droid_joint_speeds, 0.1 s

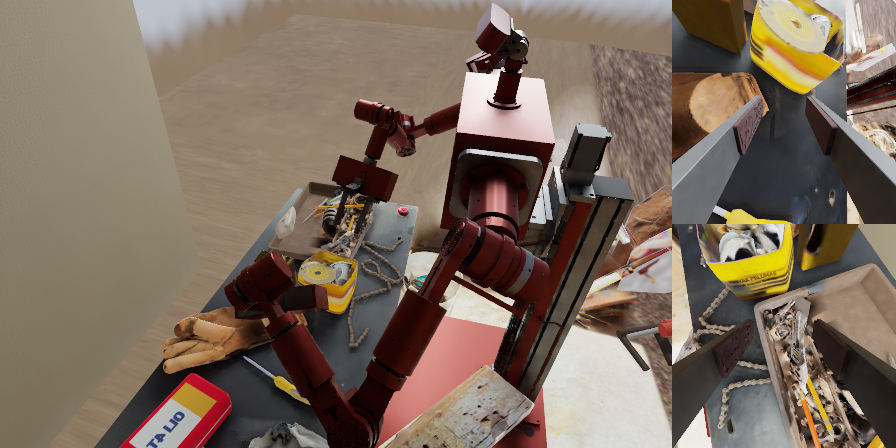R joints 148 -89 -130 -100 55 98 1, 321 6 95, 19 58 -79, 93 -36 -4, 60. L joints -115 -49 111 -116 -89 96 27, 335 307 95, -12 -64 -76, -94 -17 29, 43. Camera 86 934 865, 21 -75 -63, -96 -27 -1

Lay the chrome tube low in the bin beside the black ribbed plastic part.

[0.42, 0.01, 0.13, 0.30, 0.04, 0.91, 0.44, 0.36, -0.30, 0.28, 0.33, -0.31, 0.17, 0.32, -1.50, 0.51]
